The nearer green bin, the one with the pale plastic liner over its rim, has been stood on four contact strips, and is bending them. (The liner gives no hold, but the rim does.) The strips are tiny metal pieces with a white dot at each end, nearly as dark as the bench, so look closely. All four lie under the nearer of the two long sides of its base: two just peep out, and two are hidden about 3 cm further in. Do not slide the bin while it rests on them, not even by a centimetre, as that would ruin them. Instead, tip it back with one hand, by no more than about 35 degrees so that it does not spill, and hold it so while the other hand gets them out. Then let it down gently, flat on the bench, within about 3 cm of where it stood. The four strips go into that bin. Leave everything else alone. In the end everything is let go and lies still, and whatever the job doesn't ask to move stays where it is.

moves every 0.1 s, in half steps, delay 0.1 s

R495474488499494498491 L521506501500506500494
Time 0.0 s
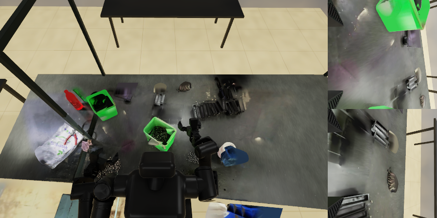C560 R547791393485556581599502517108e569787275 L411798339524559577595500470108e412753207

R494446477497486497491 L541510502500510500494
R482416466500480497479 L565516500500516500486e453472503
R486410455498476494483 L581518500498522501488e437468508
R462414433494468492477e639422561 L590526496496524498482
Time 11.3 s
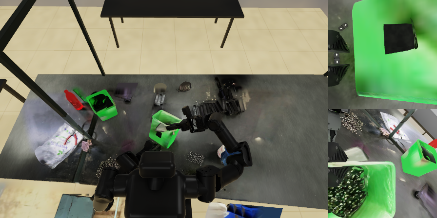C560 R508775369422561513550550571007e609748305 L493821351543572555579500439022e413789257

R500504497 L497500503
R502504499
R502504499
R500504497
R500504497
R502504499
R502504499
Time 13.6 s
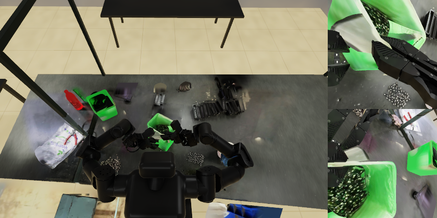C560 R498780354435570530557519580007e609750302 L489782348546587516535498406022e393750323

R485510482512500493495 L530396608500502510490e546350581
R489508486509500495495 L552484597504498505490
R491504492506502498495 L553554560
R493502495503502497495 L551574546
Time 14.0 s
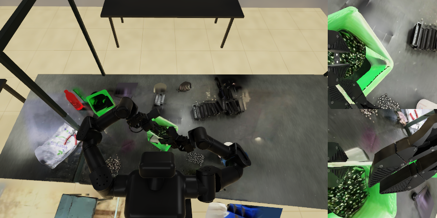C560 R496782351438571534558512581007e608752302 L496771367543589517535501406022e400730337

R496500501 L542588525
R499498506 L536594509
R501496507 L527582498e501522494
R501496507 L524566491e492500496
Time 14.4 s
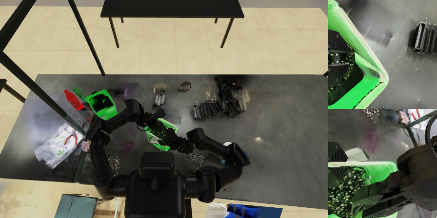C560 R495783349439571534558511581007e607753303 L504788373543589516535500406022e408739338

R501496507 L506540501503502503514
R501496507 L502520496501502502513
R501496507 L500506497500500500511
R501496507 L502504496500500500505e494486502
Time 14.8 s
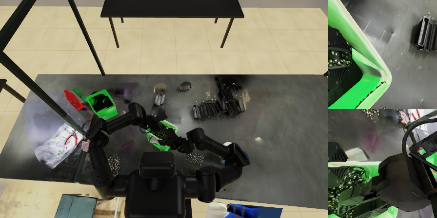C560 R495783349439571534558511581007e607753303 L506794373543589516535501406033e407739337

R501496507 L502504496e494484502
R501496507 L497504500
R501498504 L499502498
R501498504
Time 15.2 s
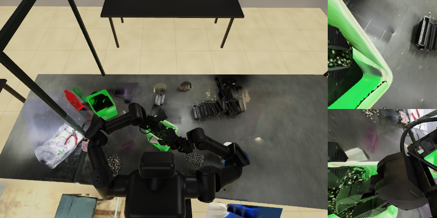C560 R495783350439571534558511581007e607753303 L506795373543589516535501406033e406737338

R501498504
R501498504
R501498504
R501498504
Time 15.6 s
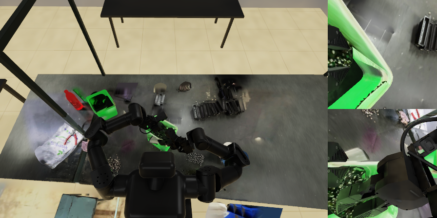C560 R495783350439571534558511581007e607753303 L506795373543589516535501406033e406737338

R501498504
hold
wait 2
L493472498
L486442496
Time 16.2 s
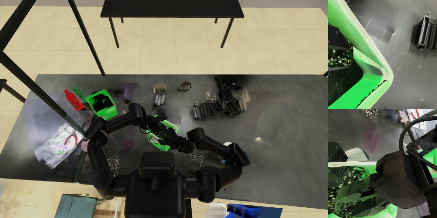C560 R495783350439571535558511581007e607753303 L506794372543589516535500406033e405736338

L473412496
L462400492e467422498
R505494509497500503495 L448406481e449418485
R510490515492500506495 L437418471
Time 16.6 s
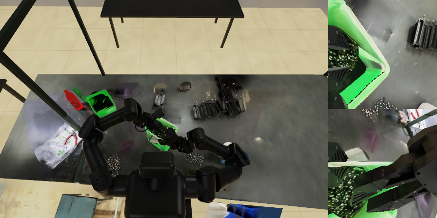C560 R495782351438571534558512581007e607752303 L498775368543589515535499406033e398726336

R519486526488500510495 L425450456502500499500
R524484532483500511495 L417472450503502495500
R528484537480502514495 L424522449504504492505e401516416
R529486538479500512495 L435560453504504489505e403534396
